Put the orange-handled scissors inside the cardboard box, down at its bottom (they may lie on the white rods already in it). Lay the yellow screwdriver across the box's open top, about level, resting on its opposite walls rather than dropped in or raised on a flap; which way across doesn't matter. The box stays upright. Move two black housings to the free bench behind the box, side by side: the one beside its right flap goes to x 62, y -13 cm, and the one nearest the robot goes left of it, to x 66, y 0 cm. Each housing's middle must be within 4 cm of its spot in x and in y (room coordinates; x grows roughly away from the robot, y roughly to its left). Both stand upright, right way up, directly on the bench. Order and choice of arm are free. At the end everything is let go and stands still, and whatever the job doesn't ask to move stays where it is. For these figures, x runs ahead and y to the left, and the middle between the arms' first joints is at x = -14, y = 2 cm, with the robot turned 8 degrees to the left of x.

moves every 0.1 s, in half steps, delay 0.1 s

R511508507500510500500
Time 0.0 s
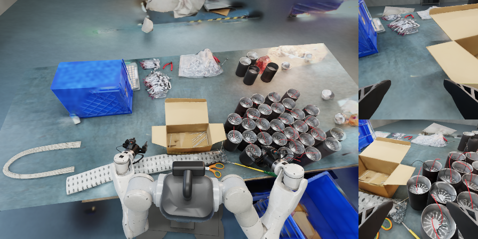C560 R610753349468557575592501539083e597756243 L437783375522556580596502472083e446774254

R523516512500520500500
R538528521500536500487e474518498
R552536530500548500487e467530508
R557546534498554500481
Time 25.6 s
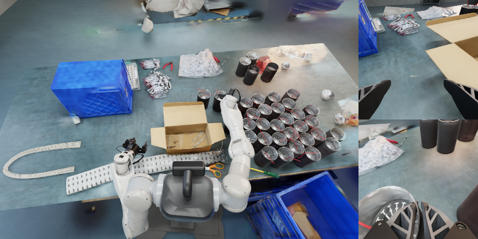C560 R590785468519563575592515464008e586742342 L437783375522556580596502472083e446774254

R504538496500502506493
R500534498502500506493
R498532498
R502524496500500502523
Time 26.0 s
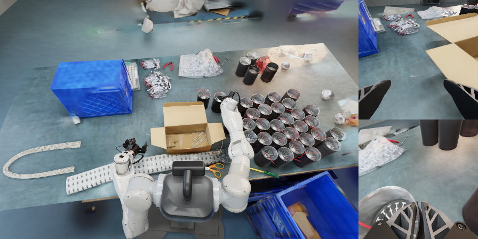C560 R591791468517563576591519464008e586743341 L437783375522556580596502472083e446774254

R502514496498502502523
R500508496498500500518
R500510496
R502510496
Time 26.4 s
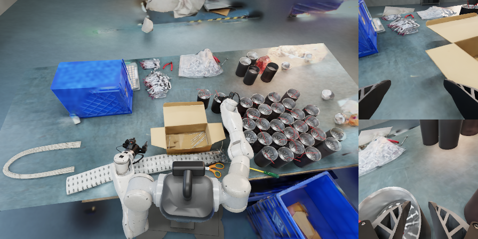C560 R590791468517562577591520464030e585744341 L437783375522556580596502472083e446774254

R502510496
R502510496
R500506496
R500504498
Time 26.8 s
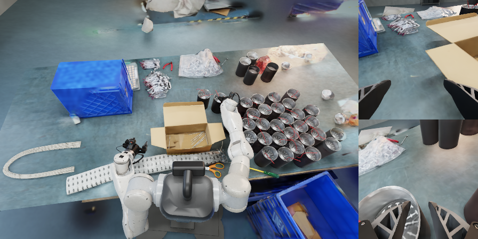C560 R590791468517563576591519464030e585744341 L437783375522556580596502472083e446774254

hold
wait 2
R502480498
R502460498
R497434482500492500500
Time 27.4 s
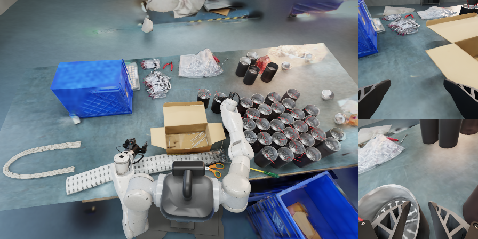C560 R591789467517563576591519464030e588744339 L437783375522556580596502472083e446774254

R491422465500482496500
R483436429499462490500
R471462400495446486500
R471480384493440484500
